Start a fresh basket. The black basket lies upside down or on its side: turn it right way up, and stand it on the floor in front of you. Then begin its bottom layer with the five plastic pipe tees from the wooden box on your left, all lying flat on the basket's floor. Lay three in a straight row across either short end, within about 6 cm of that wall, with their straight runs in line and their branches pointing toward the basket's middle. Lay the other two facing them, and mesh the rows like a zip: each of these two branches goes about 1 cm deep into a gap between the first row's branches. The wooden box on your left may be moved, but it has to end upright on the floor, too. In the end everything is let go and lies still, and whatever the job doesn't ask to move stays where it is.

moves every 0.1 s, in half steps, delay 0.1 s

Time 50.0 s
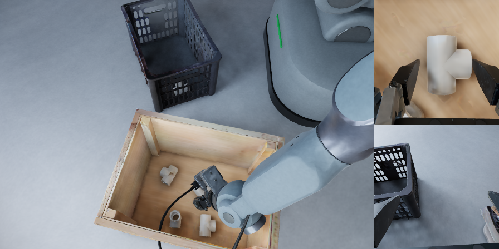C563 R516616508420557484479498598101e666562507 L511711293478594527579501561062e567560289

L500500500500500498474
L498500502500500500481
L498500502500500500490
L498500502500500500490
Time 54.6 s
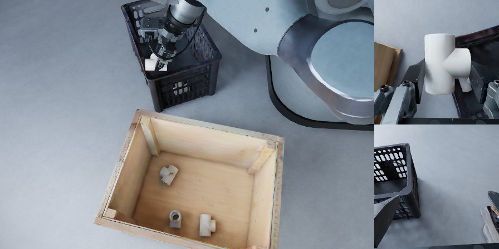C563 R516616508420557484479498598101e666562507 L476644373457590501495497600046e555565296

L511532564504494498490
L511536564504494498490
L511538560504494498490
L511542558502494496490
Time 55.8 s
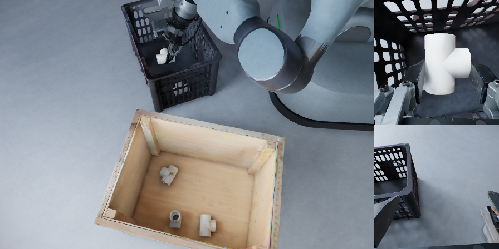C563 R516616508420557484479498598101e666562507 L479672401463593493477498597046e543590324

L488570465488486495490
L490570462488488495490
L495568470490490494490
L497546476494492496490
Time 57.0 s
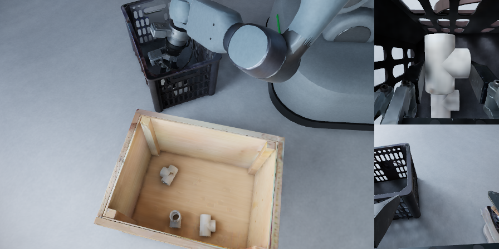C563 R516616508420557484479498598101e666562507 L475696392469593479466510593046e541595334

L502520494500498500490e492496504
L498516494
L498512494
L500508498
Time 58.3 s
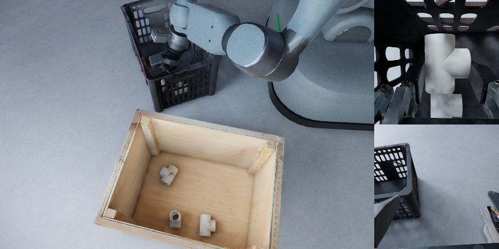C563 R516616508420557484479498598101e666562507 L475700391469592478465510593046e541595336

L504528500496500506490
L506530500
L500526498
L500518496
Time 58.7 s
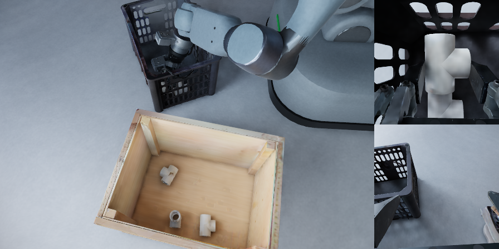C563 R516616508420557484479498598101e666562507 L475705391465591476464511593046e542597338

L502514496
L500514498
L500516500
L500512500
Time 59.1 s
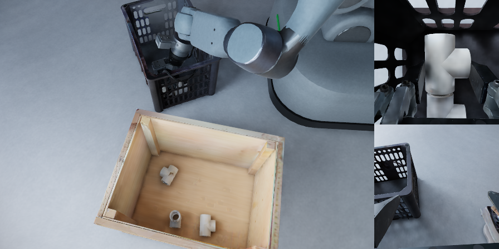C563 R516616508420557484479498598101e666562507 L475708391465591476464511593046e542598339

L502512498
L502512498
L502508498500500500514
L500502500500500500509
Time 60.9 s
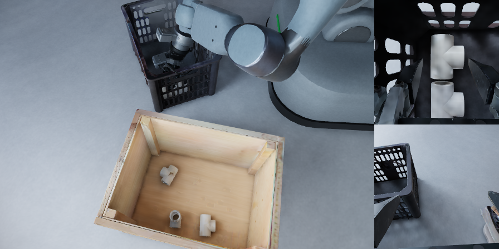C563 R516616508420557484479498598101e666562507 L476699392466591477464510593055e542596335

L482380543522502505500e508482458
L476380543526502507500e510482457
L481382519528500505500
L486382499528498503500
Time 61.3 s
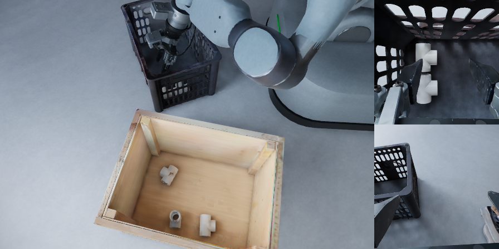C563 R516616508420557484479498598101e666562507 L474676399463593491465495593055e543591326

L483396473520496503500
L490416460514496501500
L500438450510494498500
L497446444508492498500
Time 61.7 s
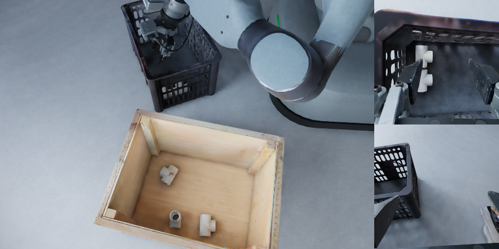C563 R516616508420557484479498598101e666562507 L472659393464593502462483591055e546583314

L501454444506494498500
L505460440504494498500
L507464436502492496500
L507468436502492496500e520446453
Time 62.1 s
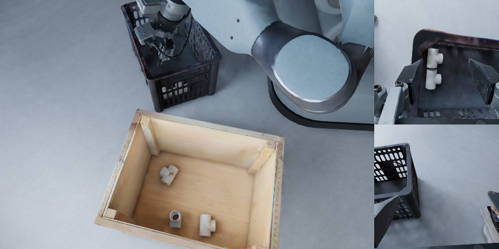C563 R516616508420557484479498598101e666562507 L473650381466594504457481588055e551576304

L507470434502492496500e520444455
L505470430500492496500
L507472432500492494500
L505474432500492494500
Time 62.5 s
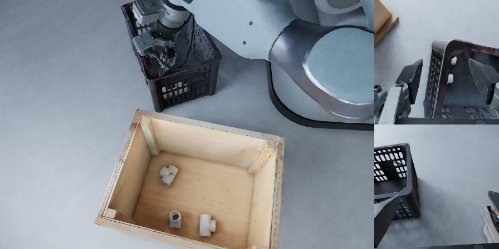C563 R516616508420557484479498598101e666562507 L476645367471596503451482585055e556566296

L505478430500492496505
L507482428500490494505
L511488425498490492505
L509490426498488492500
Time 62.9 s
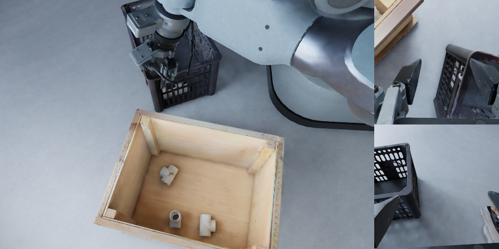C563 R516616508420557484479498598101e666562507 L478642354475597501445484582059e561558290

L511496425498488492500
L511500425498488492500
L511506425498488492500
L509510426498488492500
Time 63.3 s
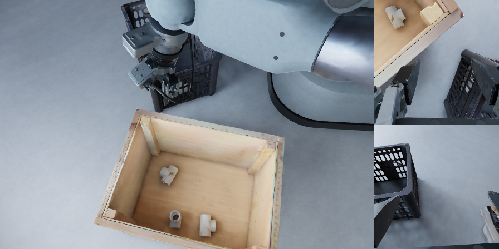C563 R516616508420557484479498598101e666562507 L480641339481598498438489577060e566552287

L511518427498488492500
L511524429498488492500
L511534431500488492500
L511540435500488492500
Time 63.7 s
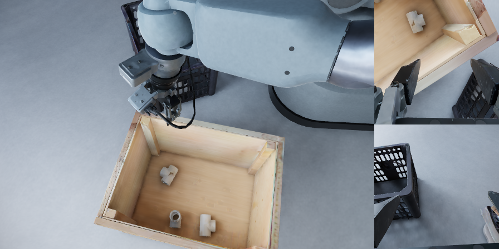C563 R516616508420557484479498598101e666562507 L482645326486599496431493572060e568549285

L511548439500486490500
L509552445502486490500
L506560456504488492500
L504562458504488492500
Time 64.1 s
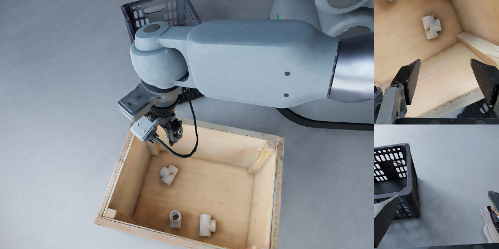C563 R516616508420557484479498598101e666562507 L483655315492600496425497566060e568550286

L502566466504486492500
L501568470504486494500
L499572478506488494500e491558522
L499572480508488492500e489564529
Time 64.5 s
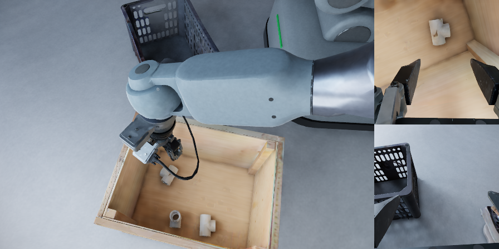C563 R516616508420557484479498598101e666562507 L483668309497600498420499559060e566557289

L497572488508486494500
L495570484506486494500
L496572492506488494500
L494566492506490496500
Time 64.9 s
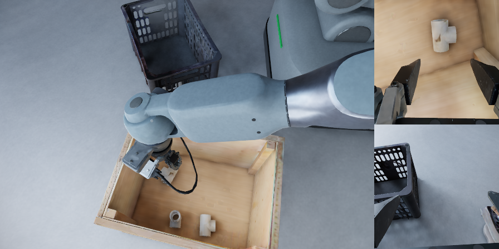C563 R516616508420557484479498598101e666562507 L483683308502600504415500553060e563568294

L494542494504494498500
L496532494e493532522
L494532498502498500500e495532522
L500534504
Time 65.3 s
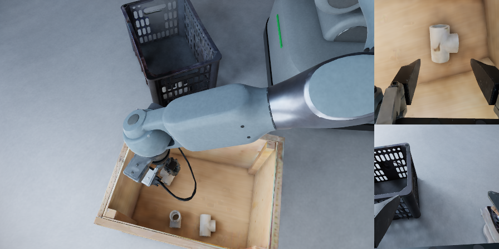C563 R516616508420557484479498598101e666562507 L482692307503600506413500550060e560574299

L500528496502496498500
L498514498
L496510500
L496510500
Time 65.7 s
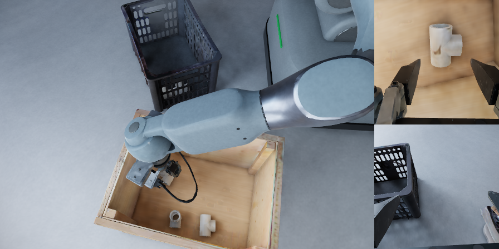C563 R516616508420557484479498598101e666562507 L482697307504600507412500548060e558578302

L498514502
L498514502
L496514500
L496512500
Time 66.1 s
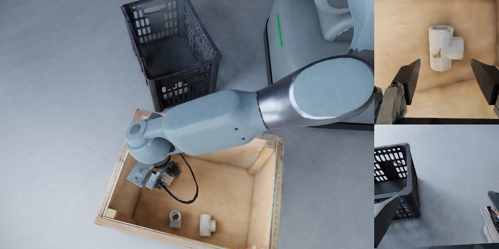C563 R516616508420557484479498598101e666562507 L482700307504600507412500548060e558579303

L496504500
hold
L496498500
L496498500
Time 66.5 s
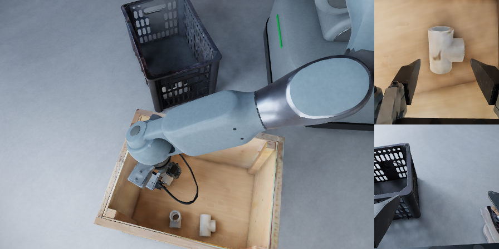C563 R516616508420557484479498598101e666562507 L482701307504600507412500548060e557580304

L496498502
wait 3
L500516500
L500530500500498500500
L504526498
L504520496
L500518496
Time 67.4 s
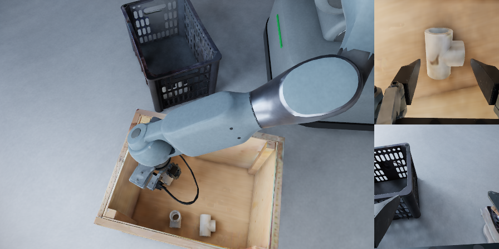C563 R516616508420557484479498598101e666562507 L482705308504600507412500548060e555582306

L502520500
L502518498
L502516496
L502514498
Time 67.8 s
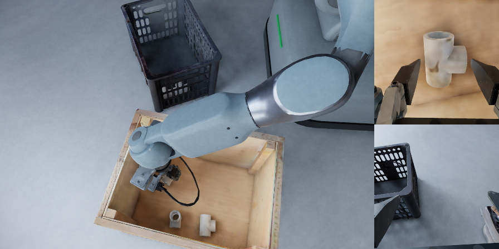C563 R516616508420557484479498598101e666562507 L482709308504600507412500548060e554583308

L502514500e488496503
L502512500e488494501
L504506494498500500476
L502502494500498500476
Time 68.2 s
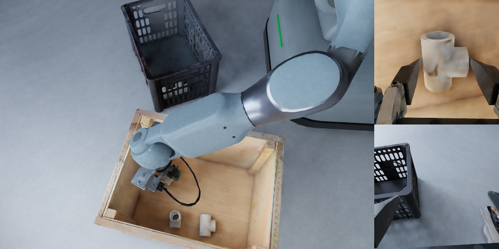C563 R516616508420557484479498598101e666562507 L482711308504600508412500548057e552583309

L502500496500498500482
L504500496500500498490
L504500496500500498490
L502500496500500500490
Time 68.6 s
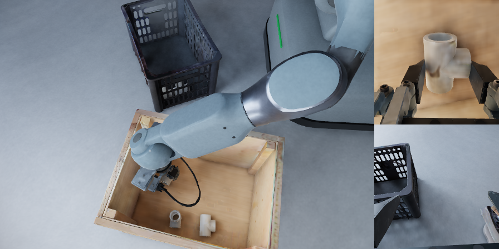C563 R516616508420557484479498598101e666562507 L482711308504600508412500548046e552583309

hold
hold
L502502498
hold
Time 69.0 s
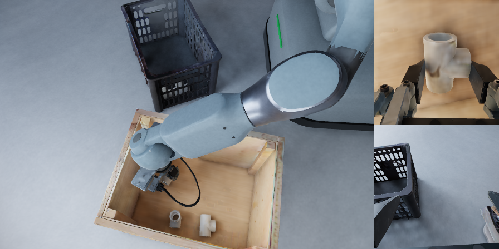C563 R516616508420557484479498598101e666562507 L482711308504600508412500548046e552582309

hold
L502486498
L502472498
L498450498
L496436504498502502490
L494412504496506504490
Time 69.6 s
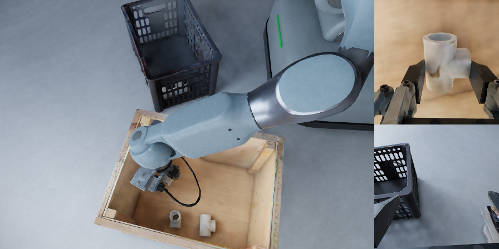C563 R516616508420557484479498598101e666562507 L483705307504600507412500547046e555579304

L494392508498510506490
L490382510496514508490
L492380510494516508490
L491382522494518508490e538456466
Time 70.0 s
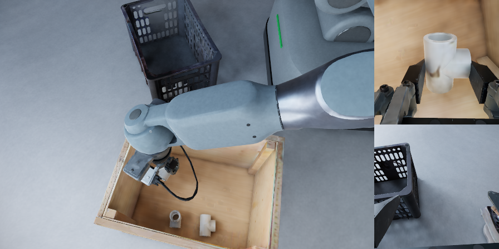C563 R516616508420557484479498598101e666562507 L482684305501600503415499553046e562568295

L491380522494518510490e537458470
L488384537497518512490
L488384541495518512490
L487402555497518512490
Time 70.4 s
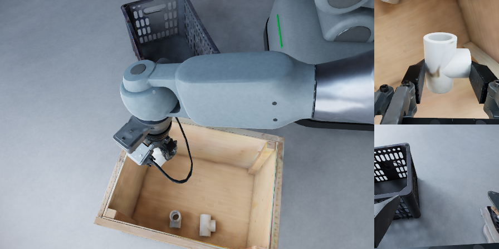C563 R516616508420557484479498598101e666562507 L481661309495600499422497562046e568559289

L485414559499518512490
L489434561498516508490
L489444561500514508490
L489456567502512508490
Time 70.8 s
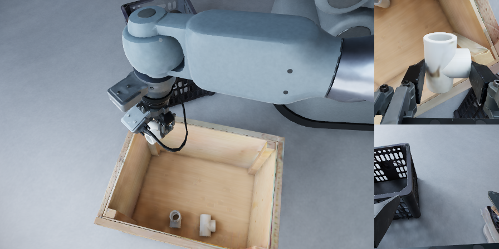C563 R516616508420557484479498598101e666562507 L479645319488599498429493571046e570553286

L491462568502512506490
L493470574504512506490
L494476578506512506490
L496486576506510506490
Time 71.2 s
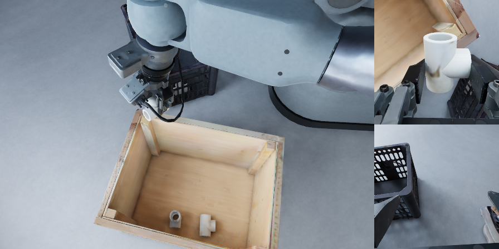C563 R516616508420557484479498598101e666562507 L478639333484599501436489576046e568555287

L498492576506510504490
L502498576508510502490
L500500576508508502490
L499506574506508502490
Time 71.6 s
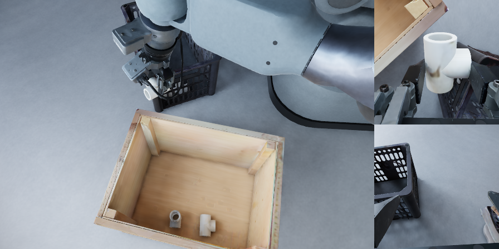C563 R516616508420557484479498598101e666562507 L478638347483598507441484579046e565560290

L502510576506508502490
L504512576506508502490e473518517
L503514574506508500490e469516517
L501516572506508500490
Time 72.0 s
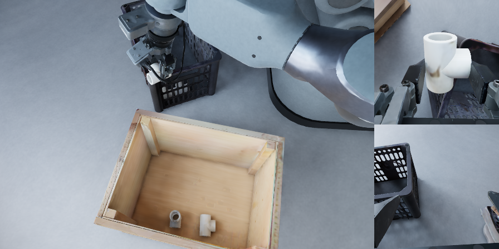C563 R516616508420557484479498598101e666562507 L479641362483598512445481581046e560566294

L499518572504508500490
L501522570504508498490
L503524570504506498490
L503528564502506498490e463516528
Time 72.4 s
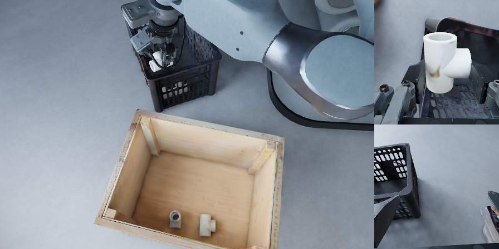C563 R516616508420557484479498598101e666562507 L479645376484597516449478583046e554572300

L503530566502508496490e459512530
L503532564500508496490
L505534564500506496490
L511538560500506494490
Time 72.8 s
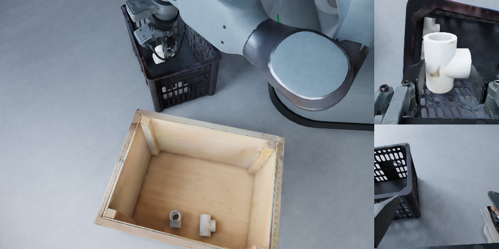C563 R516616508420557484479498598101e666562507 L480652389487598517453479586046e547576306

L511540556498506494490e462510536
L514544551496506494490e460504534
L516544549496508494490
L524550543494508492490
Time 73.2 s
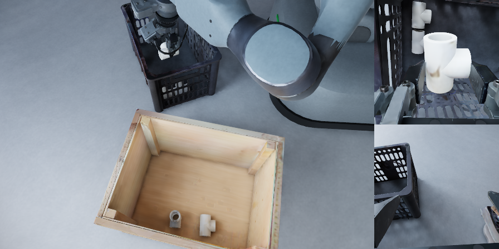C563 R516616508420557484479498598101e666562507 L483660400492598516456482588046e541580314

L528552537494506492490
L535554526492506492490e477508531
L543556518492506490490e477502525
L545554510490506490490
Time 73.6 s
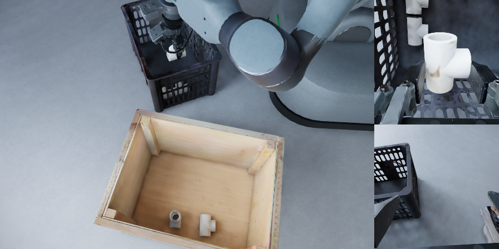C563 R516616508420557484479498598101e666562507 L490671406498599511459489591046e537583321

L544552504490504490490
L548554498490504490490
L550556494490504490490
L548556492490504492490e491502514
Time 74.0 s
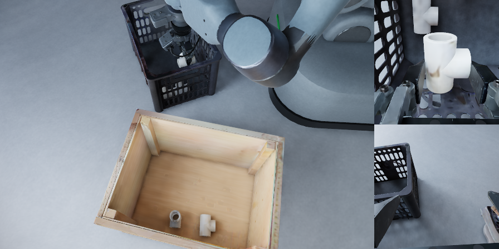C563 R516616508420557484479498598101e666562507 L499682407505600505462498592046e536586325

L542552492492504494490e487498513
L524534493494502496490
L514528495496502496490
L514528497
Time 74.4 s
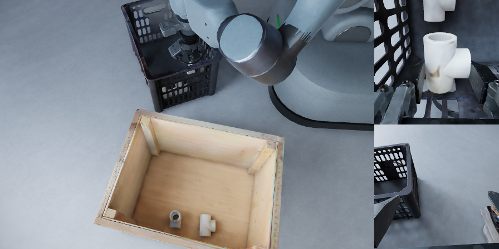C563 R516616508420557484479498598101e666562507 L506691405509600499463504593046e535586328

L518530497498502498490
L516524497e488496509
L508514502498500498490e482490507
L500510498
